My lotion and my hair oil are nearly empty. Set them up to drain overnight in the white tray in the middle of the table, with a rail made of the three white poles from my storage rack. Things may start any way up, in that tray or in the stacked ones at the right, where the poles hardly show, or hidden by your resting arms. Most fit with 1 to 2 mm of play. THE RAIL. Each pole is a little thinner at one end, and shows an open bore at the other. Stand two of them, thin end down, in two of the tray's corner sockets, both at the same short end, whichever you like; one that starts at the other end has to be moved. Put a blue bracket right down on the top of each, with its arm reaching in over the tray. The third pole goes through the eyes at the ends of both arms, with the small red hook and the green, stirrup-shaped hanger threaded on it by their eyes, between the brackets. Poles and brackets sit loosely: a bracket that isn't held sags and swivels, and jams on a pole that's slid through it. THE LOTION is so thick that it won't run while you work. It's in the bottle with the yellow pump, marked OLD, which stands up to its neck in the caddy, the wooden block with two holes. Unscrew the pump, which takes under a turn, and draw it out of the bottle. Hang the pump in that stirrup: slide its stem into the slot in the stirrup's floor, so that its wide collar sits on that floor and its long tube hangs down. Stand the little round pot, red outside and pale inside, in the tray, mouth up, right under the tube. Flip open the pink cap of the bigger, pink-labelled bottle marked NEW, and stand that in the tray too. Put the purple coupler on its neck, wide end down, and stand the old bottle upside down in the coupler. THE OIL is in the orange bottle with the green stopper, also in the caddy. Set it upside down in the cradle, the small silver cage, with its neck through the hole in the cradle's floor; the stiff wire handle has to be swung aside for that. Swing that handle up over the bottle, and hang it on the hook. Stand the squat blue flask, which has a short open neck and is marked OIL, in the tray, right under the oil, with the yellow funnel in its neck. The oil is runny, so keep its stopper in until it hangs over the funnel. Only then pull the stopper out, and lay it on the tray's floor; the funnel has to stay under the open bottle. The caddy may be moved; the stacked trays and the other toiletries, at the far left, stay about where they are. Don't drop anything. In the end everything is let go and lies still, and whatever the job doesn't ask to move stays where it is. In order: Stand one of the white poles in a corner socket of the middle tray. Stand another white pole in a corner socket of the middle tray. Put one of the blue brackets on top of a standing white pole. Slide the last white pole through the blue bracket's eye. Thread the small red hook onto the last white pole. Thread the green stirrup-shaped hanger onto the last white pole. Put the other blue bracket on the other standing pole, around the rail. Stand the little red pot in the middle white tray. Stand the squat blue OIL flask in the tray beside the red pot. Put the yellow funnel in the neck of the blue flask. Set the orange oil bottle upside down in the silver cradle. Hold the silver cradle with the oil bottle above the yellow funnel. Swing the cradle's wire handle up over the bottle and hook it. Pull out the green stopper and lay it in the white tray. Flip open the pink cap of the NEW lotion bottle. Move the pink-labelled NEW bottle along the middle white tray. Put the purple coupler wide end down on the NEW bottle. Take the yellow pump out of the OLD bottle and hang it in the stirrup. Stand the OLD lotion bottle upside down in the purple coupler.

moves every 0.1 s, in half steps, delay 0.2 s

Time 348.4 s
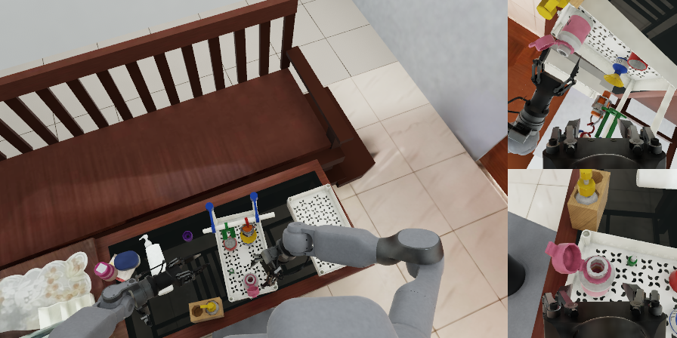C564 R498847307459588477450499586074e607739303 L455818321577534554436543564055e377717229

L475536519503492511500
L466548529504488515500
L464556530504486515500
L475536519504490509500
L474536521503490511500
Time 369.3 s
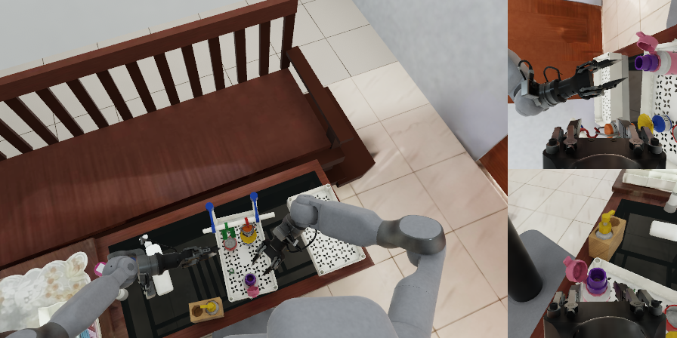C564 R499828309451573453429498571047e606730308 L469802320589535530468594486045e377712235

L478502437467486502495
L478502437465486502500
L478500437465486502500
L478500437467488502500
L478500437467488500500
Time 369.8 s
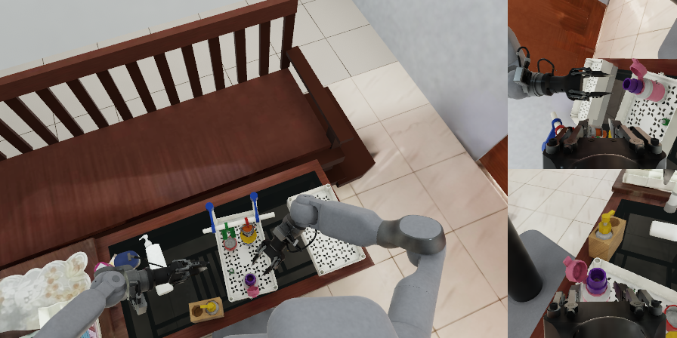C564 R499828309451573453429498571047e606730308 L461802306583546530471583453029e376699227

L480502440467486500500
L477504441467486502500
L481506444465486502500
L482508448465486502500
L485512453467486502500
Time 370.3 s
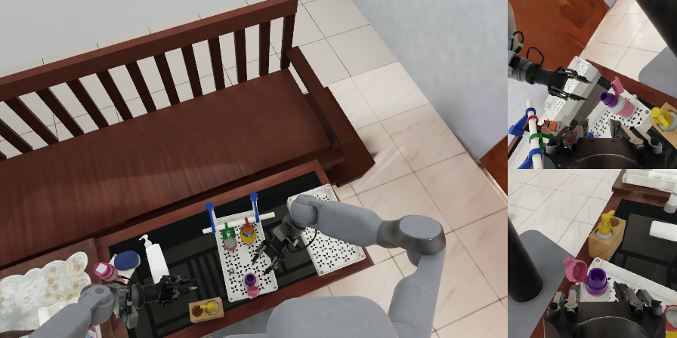C564 R499828309451573453429498571047e606730308 L455803293579555527477567429029e378689221

L486518457468486503500
L490526465467486500500
L491532469467486500500
L492542482468486503500
L495548486467486502500
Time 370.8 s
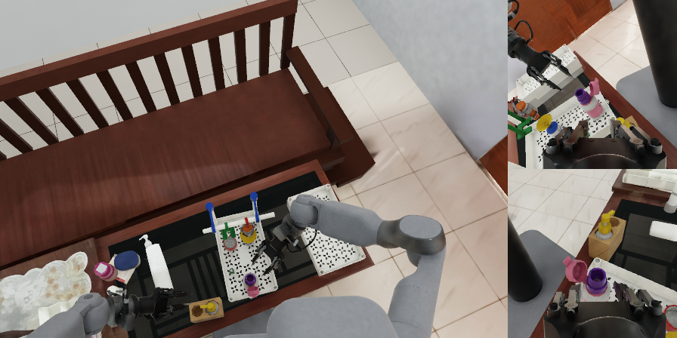C564 R499828309451573453429498571047e606730308 L450808282574564518490538408029e378685221

L501550494469488501500
L500546498475490502500
L502538500481492502500
L500520500490496500500
L500518500492496500500
